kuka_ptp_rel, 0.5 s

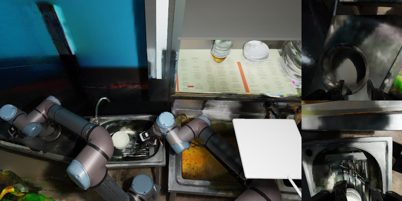R joints 147 -75 84 -116 -87 -50, 243 341 186, 11 28 -95, -94 -28 -19, 36. L joints 169 -67 71 -105 -102 -44, 54 1014 191, 23 16 -96, -81 -52 -28, 44. Camera -303 106 1340, 55 24 -80, 37 -93 -2

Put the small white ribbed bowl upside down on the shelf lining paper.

R: PTP_REL {A1 5.51, A2 15.73, A3 -18.51, A4 1.79, A5 0.71, A6 -14.76}
R: GRIP(36.4)
L: PTP_REL {A1 -0.13, A2 -0.06, A3 0.05, A4 0.03, A5 0.17, A6 0.50}
L: GRIP(44.0)
